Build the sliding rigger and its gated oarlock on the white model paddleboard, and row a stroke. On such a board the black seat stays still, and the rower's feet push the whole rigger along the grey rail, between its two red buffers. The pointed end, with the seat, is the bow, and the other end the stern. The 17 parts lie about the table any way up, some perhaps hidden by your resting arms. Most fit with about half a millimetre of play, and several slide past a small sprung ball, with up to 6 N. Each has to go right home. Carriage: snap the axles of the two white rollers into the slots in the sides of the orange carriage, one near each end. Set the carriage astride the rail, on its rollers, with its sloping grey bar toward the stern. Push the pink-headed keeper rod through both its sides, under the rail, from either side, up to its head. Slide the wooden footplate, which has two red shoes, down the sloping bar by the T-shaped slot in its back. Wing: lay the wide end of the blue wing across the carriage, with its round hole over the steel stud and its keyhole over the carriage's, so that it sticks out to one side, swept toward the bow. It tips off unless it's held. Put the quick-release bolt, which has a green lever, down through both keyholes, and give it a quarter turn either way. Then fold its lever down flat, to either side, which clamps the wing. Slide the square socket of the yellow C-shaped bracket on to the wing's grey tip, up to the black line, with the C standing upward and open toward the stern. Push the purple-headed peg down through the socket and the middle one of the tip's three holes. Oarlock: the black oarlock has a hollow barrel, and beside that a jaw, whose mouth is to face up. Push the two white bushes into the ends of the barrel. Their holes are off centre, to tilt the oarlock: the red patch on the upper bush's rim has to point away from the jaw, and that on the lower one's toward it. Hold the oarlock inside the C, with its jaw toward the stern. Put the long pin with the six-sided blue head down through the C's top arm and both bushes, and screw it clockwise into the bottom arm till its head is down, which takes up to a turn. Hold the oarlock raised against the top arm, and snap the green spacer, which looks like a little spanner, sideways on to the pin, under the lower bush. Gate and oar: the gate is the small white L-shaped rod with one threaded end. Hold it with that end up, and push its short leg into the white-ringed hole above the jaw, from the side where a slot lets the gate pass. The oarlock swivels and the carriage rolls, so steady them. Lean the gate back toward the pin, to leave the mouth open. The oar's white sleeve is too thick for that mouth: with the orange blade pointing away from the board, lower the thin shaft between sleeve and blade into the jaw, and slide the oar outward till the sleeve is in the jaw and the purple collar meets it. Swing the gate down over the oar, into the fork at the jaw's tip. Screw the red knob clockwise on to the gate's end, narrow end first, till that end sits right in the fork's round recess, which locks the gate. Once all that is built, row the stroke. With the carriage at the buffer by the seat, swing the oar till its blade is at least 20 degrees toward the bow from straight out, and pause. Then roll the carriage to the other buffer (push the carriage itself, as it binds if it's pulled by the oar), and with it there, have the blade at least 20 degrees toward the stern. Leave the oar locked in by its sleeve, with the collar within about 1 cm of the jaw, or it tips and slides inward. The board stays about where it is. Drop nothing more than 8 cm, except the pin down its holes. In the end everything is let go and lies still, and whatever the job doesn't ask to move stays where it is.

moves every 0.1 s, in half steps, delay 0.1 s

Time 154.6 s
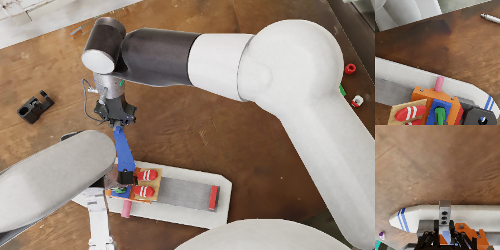C574 R463719314495597475599501483016e534624302 L467707278502600500403502475008e418600231

L498502499500442500493e485520494
L500504500501440498493
L500504500500442500493
L500502500500442500493
L498502499500442500493
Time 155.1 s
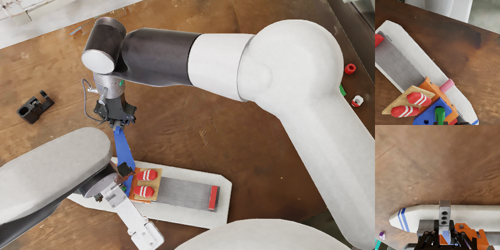C574 R463719314494597475599501483016e534624302 L467707278501600500427501431008e417602230

L498504499500442500493
L500504500500442500493
L498502499500442500493
L498504499501442498493
L500504500501468498493
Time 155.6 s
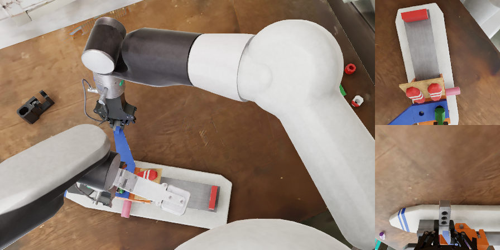C574 R463719314494597475599501483016e534624302 L467707278501600501481501402008e416604230

L500504500500494500493
hold
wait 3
L500502500500500500519
L500502500500500500519
L498502499500500500515
